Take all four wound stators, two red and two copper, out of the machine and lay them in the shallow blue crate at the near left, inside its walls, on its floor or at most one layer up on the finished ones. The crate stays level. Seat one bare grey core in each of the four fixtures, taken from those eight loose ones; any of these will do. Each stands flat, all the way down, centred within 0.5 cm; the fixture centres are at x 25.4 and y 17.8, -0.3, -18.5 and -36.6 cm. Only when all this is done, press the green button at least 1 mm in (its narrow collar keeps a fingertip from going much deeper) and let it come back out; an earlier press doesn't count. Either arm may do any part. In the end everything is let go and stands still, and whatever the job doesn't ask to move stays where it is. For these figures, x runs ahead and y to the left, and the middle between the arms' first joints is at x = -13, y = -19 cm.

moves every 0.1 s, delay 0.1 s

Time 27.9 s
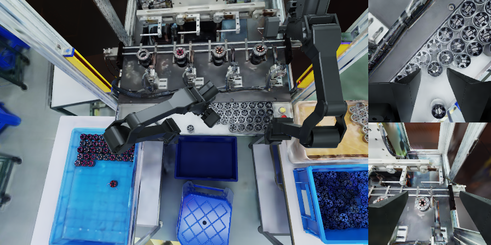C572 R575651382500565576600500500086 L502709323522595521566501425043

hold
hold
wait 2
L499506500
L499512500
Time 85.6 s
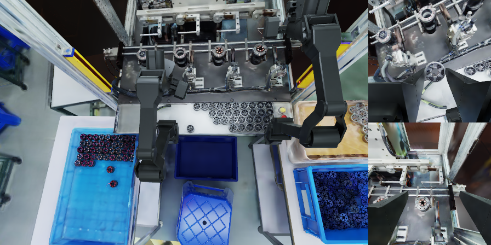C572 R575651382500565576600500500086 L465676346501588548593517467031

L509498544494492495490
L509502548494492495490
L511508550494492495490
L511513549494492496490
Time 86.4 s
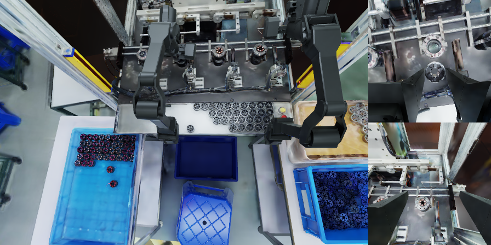C572 R575651382500565576600500500086 L473685381503595531599502486031

L504510515498497499490
L502504506
hold
hold
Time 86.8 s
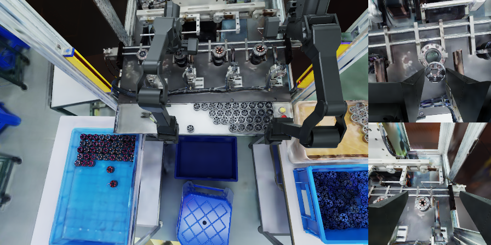C572 R575651382500565576600500500086 L474688385503595530599501488031

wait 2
L500501506
L500503511
L501504514
L501504515
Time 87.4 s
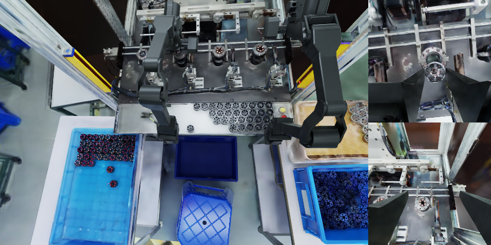C572 R575651382500565576600500500086 L474689388503595530599501488031

L501503509
L501504506
L500505506
L500506505
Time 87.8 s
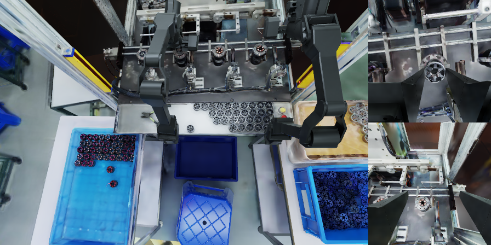C572 R575651382500565576600500500086 L474691391502596529599501488031

L500507502
L500507500
L500507500
L500507500
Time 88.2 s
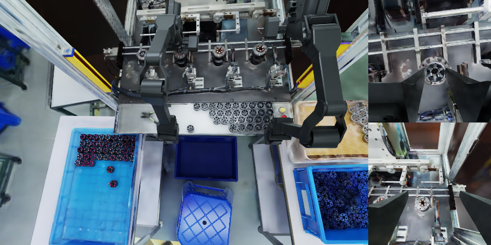C572 R575651382500565576600500500086 L475693392503595530599501488031

L500507500
L500507500
L500505500
L500503500500500500514
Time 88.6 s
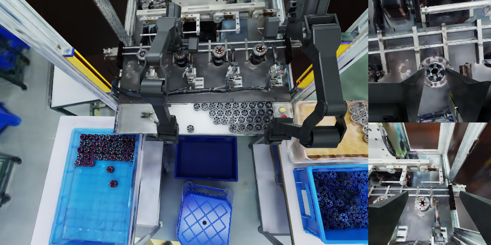C572 R575651382500565576600500500086 L474696392503595530599501488031

L500501500500500500514
L500501500500500500513
hold
hold
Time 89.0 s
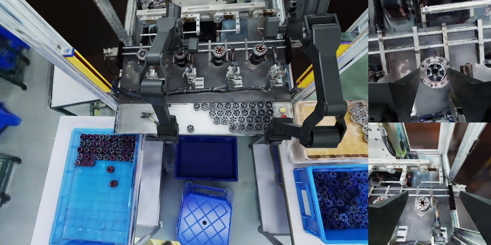C572 R575651382500565576600500500086 L475696392503595530599501488043

hold
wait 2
L500494500
L500488499
L500484500
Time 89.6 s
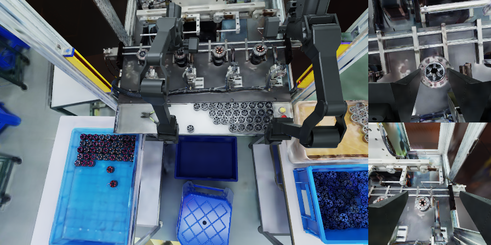C572 R575651382500565576600500500086 L475694392503596529599501488043

L500483501
L500484501
L500485501
L500491500
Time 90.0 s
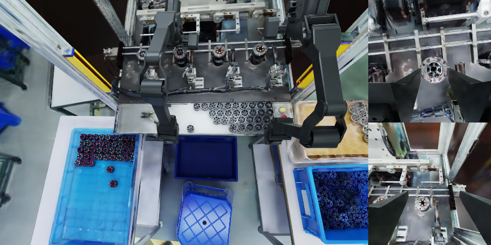C572 R575651382500565576600500500086 L475688392503596529599501488043

L500496500
hold
hold
L510499502500503500500
L535498506500510500500
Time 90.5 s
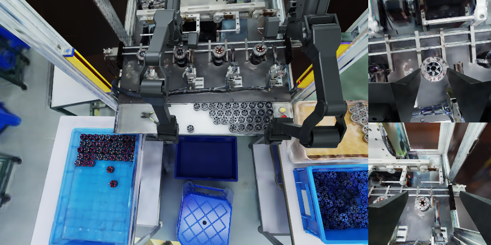C572 R575651382500565576600500500086 L475688392503596529599501488043

L567496508501518500500
L589496504501523500500
L596498495500524499500
L584499489500521499500
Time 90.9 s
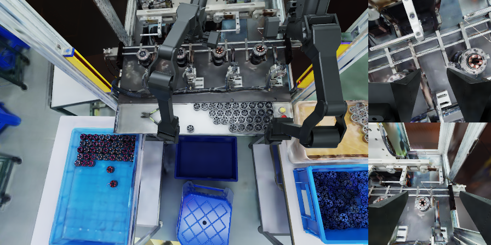C572 R575651382500565576600500500086 L507687394511595528591501459043

L556500489500514500500
L523499495500506500500
L504499500
hold
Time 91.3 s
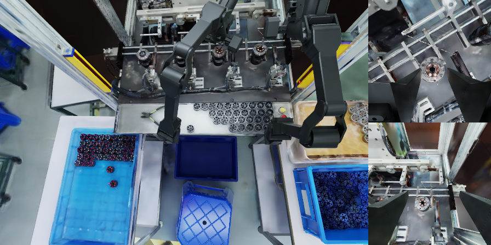C572 R575651382500565576600500500086 L521687391515596526586501449043

hold
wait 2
L500506499
L500512500
L498515500
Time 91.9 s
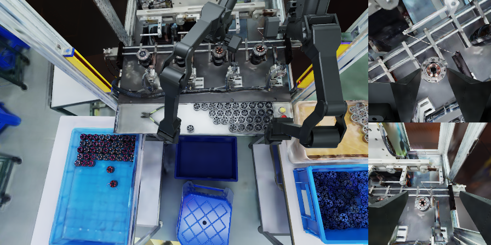C572 R575651382500565576600500500086 L521690391515596526586501449043

L499514500
L499508500
L500506500
L500508500
